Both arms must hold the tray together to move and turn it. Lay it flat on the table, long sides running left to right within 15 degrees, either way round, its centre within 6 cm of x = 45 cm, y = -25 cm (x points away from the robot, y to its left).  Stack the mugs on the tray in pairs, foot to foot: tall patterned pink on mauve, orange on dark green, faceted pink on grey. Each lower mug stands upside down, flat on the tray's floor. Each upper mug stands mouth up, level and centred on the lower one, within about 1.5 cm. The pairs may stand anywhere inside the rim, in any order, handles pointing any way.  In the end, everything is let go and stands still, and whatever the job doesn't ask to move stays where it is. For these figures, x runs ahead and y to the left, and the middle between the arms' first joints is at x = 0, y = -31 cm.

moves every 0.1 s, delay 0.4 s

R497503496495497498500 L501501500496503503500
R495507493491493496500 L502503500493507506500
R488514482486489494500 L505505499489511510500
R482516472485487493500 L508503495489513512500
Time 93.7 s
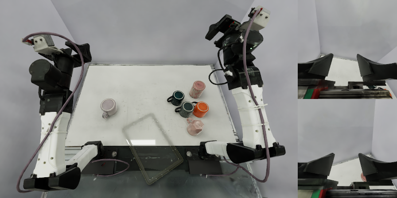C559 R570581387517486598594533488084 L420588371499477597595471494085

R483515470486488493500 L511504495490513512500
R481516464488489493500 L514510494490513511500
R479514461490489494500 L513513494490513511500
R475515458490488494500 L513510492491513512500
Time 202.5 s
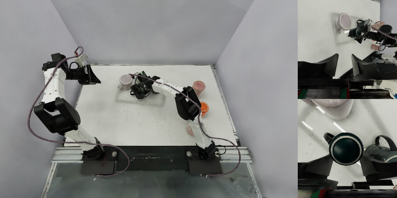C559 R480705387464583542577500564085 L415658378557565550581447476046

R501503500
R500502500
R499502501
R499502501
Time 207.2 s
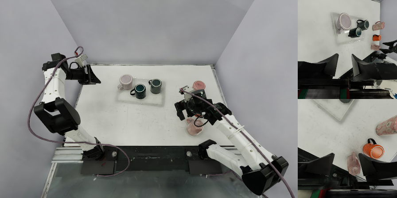C559 R548676336471578556588498548085 L415658378557565550581447476046

R520510473495497500500
R515512476494496500500
R516514477493497500500
R513511479494497501500
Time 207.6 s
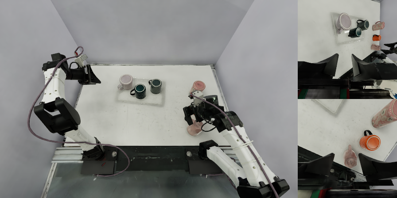C559 R559676329474577559590497544085 L415658378557565550581447476046

R507509482495496501500
R503511485495495502500
R501512487496496502500
R501512489496497503500
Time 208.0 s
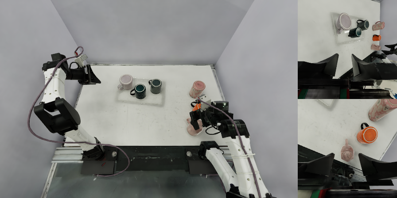C559 R565677324476578558591496542085 L415658378557565550581447476046

R500511490496497503500
R500510491497498503500
R500510491497498503500
R498509492497498503500
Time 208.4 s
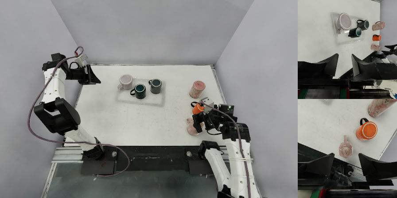C559 R568679321477578558591496542085 L415658378557565550581447476046

R496507494496497503500
R494505496496496503500
R494505496496497503500
R494505497496497504500
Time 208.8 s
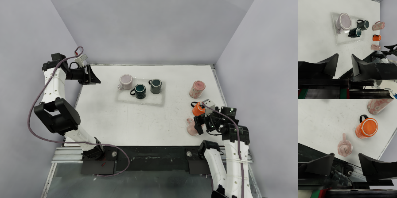C559 R570681319478578558591496541085 L415658378557565550581447476046

R494504497496498504500
R495504497497498503500
R497504498497499502500
R498503499
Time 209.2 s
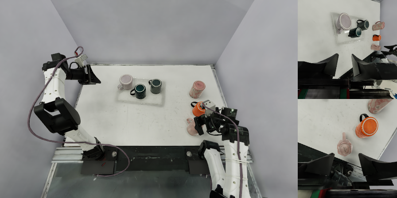C559 R570681319477578558591496542085 L415658378557565550581447476046

R499501499
hold
hold
hold
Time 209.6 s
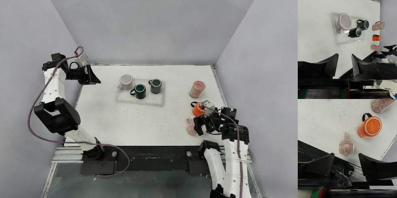C559 R568682318474579555590499544085 L415658378557565550581447476046

hold
R500511501
R500523501
R501537502
R502538506504501499500
R502524510506501499500
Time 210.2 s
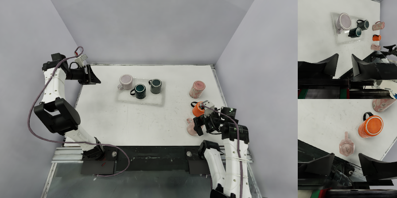C559 R568682318474580554590500544085 L415658378557565550581447476046

R503518513507501498500
R503514515508501498500
R503512513507501499500
R503512511506501499500
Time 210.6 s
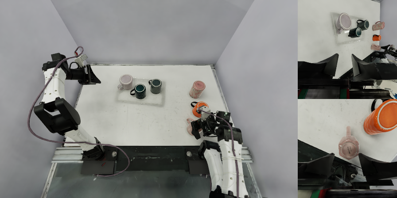C559 R568697315473583549590504544085 L415658378557565550581447476046

R503508512506501499500
R502505511506500499500
R501502513506501499500
R500499516506501499500
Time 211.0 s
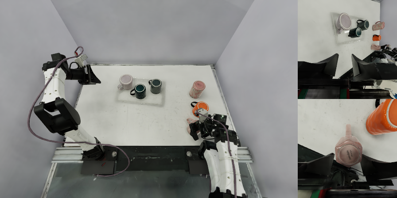C559 R568702316473582550590503544085 L415658378557565550581447476046

R499498517506501499500
R499498517505501499500
R499498517504502499500
R499498517504503499500
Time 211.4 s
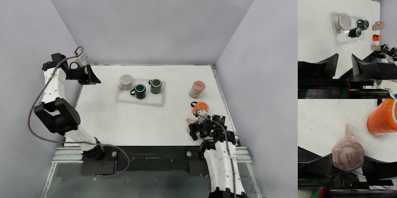C559 R568705317473581551590502544085 L415658378557565550581447476046

R500498515504503499500
R501498512504504499500
R503498510503504499500
R503498508503503499500
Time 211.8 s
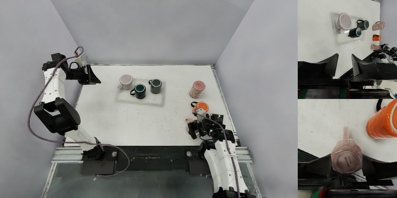C559 R566705319472581552589502546085 L415658378557565550581447476046

R504498508503503499500
R503498507503503499500
R503498507502502499500
R503498505
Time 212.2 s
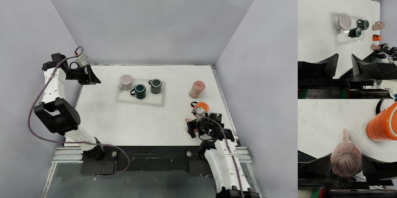C559 R566705321472580553589502545085 L415658378557565550581447476046

R502499503
R501498502
R501498502
R501498502
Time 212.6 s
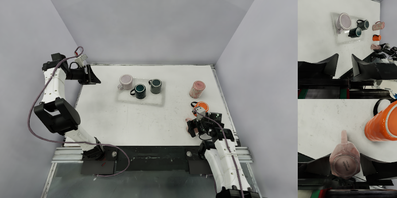C559 R566705322473580554590501544085 L415658378557565550581447476046

R501498501
R500498501
hold
hold
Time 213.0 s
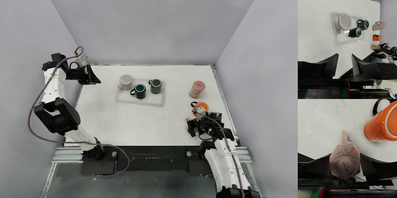C559 R566705322473580554590501543085 L415658378557565550581447476046

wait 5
R499498502
R498499504
R498499504
R499499503
R500499502500501501479
R500499501500501501479
R500499501500501501484
R500499501500501501484
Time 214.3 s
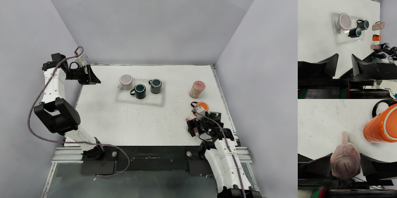C559 R566705323474579555590499544085 L415658378557565550581447476046

R500499501500501501484
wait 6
R499497501
R499496501
R499493500
R499490500
R499486500
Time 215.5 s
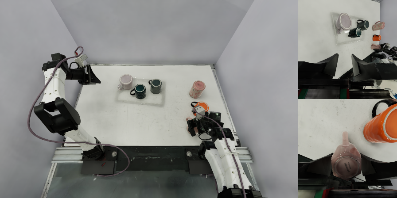C559 R566705323474579555590499544081 L415658378557565550581447476046

R499484501
R499485500
R499487499
R499492498
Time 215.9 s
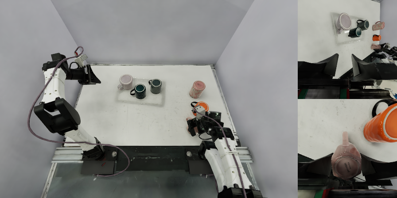C559 R566703323474580555590500543081 L415658378557565550581447476046

R499494498
R499496498
R499496499
R499496500
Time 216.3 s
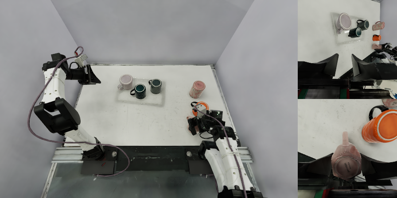C559 R566700324474579555590500543081 L415658378557565550581447476046

R499495500
R499496500
R499497500
hold
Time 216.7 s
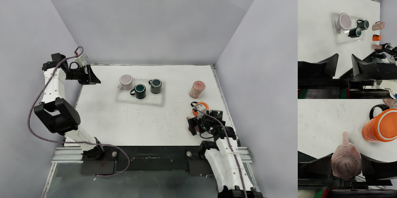C559 R566700323474580555590500543081 L415658378557565550581447476046

hold
hold
hold
hold
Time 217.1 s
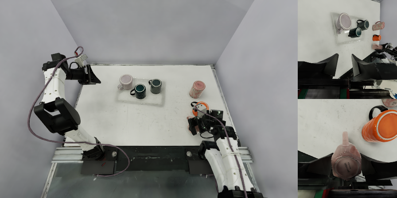C559 R566699323474580555590500543081 L415658378557565550581447476046

hold
hold
R500492501 L506489500499498495500
R500485501 L512477500499495490500
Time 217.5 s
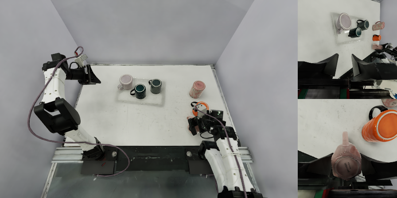C559 R566699323474579555590500543081 L415658378557565550581447476046

R500473501 L531464500498492483500
R500466500 L549452501499489479500
R498475498497501504490 L557450501501490480500
R497487496496502508490 L559454501502492481500
R496499495494503512490 L551462504501492483500
R496504494494502511490 L534476507499493486500
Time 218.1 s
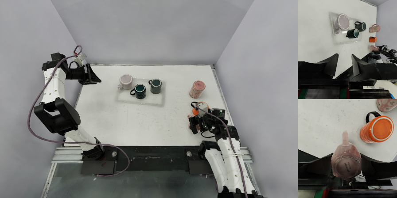C559 R566691324474577558590498543081 L419654379560561552577438484046

R492499499496501513490 L533480509499493488500
R488494503498500514490 L535479509499493489500
R486490506499500517490 L541475507500493489500
R488491505500500514490 L533476506502494492500
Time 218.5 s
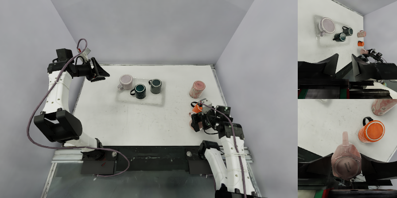C559 R567687324471577557592506539081 L436642378565551556568427488046

R485490507499501516490 L531476508502493492500
R482489509499502517490 L531476510502491491500
R480486513499503520490 L537476511501491490500
R483487513500503517490 L531480509502492492500
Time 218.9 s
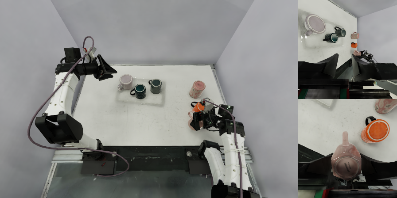C559 R565685325463574556591517537081 L448637379569546556560420492046

R481484516501503517490 L530476510503491491500
R479481518502504518490 L530476511503490490500
R475478521502504520490 L537473511502490489500
R478482518502502517490 L529477509503492491500
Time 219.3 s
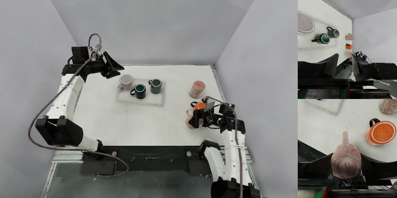C559 R561683327455570556589530534081 L460632379570542558553415496046

R474478522501503519490 L529477509503491490500
R471474525501504521490 L529477511503490488500
R471474525502504520490 L528479509503490488500
R468470528502504522490 L527482506503492489500
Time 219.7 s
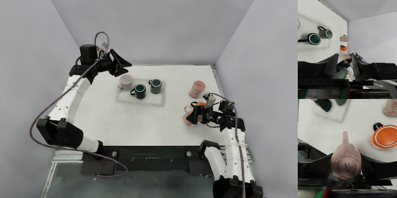C559 R556679331449563558586542529081 L471627380571537560546411500046

R468468530502505523490 L520484506504491491500
R468469530502505522490 L515485506505492492500
R467467531503505523490 L510486505505493494500
R466466532503506523490 L504486505505495496500
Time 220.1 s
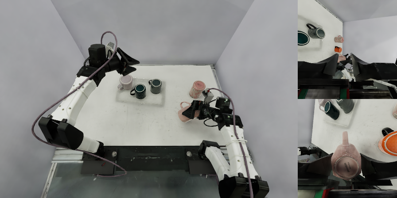C559 R549675336442556559579556525081 L480625380572532562538408504046

R468467532503506522490 L499486505506495497500
R468467533503507522490 L499487504506496498500
R469468535502508521490 L499488503506496498500
R471468534503509521490 L499489502505497499500
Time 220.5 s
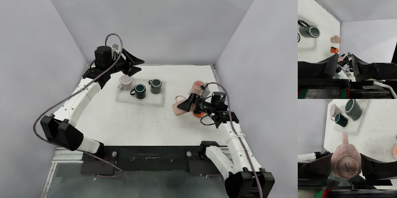C559 R540668343434545560568571520081 L484624381570529565533406506046

R470465534504509521490 L499490501505498499500
R471461535505510522490 L500492501504499499500
R473460534506510522490 L500496501
R472457535506510523490
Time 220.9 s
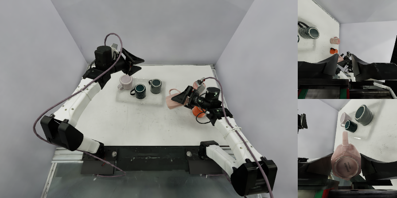C559 R529662350429535561554583515081 L484623382569527567532405505046

R472452536507511525490 L501503500
R475451532509510523490 L501503500
R475447532509511526490 L501502500
R477446530510511526490 L500503500
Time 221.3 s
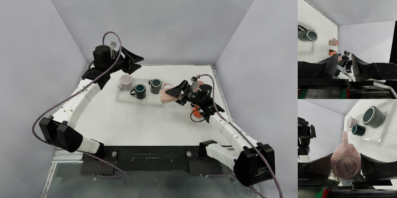C559 R520658358428526564541591508081 L484620382569524569531405501046

R481449527510510524490 L500502500
R485451524509510524490 L500502500
R489452521509510524490 L500502500
R490453519509510523490
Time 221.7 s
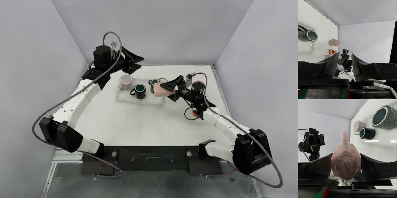C559 R511653365429515568525597504081 L484621382569524569531405502046

R492456515510509521490 L500502500
R495458512510509520490
R498459511510508520490
R499460510509508520490 L500502500
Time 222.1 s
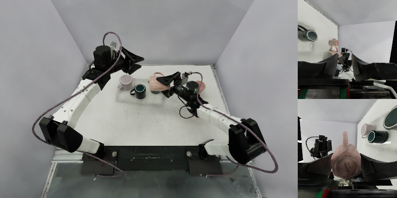C559 R505648370431505572510600502081 L484621382569524569531405502046

R499462509509508520490
R499462507509508519490
R500462506509508521490
R502462505509509524490
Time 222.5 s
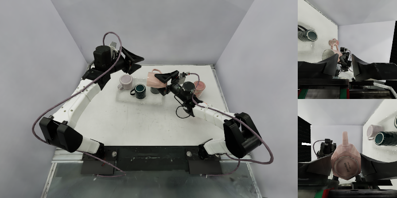C559 R503645373434498576498600502081 L484621382569524569531405502046

R505464504509508521490
R507466502509507517490 L500502501
R509468500509506513490
R509470499509505511490
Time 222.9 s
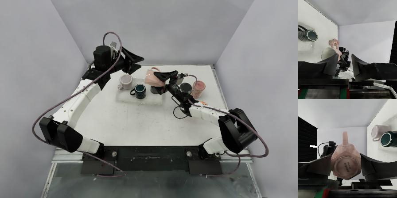C559 R500644375438491578487599501081 L484621382569524569531405502046

R507474498508504509490
R506476497508504508490
R505479497507503507490
R504483497506502505490
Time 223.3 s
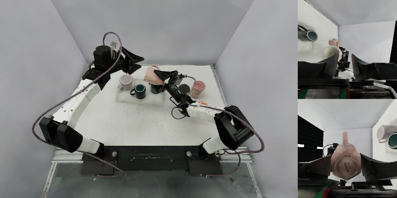C559 R500641376442485580480598503081 L484621382569524569531405502046

R504487497505501504490
R503492498503500502490
R501497498
hold
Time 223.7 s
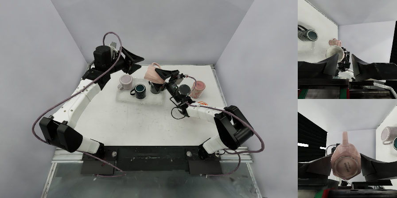C559 R501637376445479581475596507081 L484621382569524569531405502046

R500503499
R500503499
R500504500
R500503500
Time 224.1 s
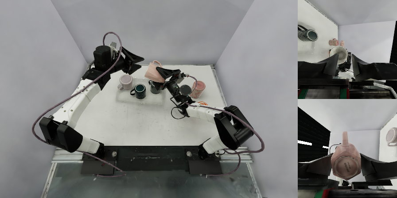C559 R502634376446475581472595511081 L484621382569524569531405502046

R500503500
R500503500
R500503499
R500503499
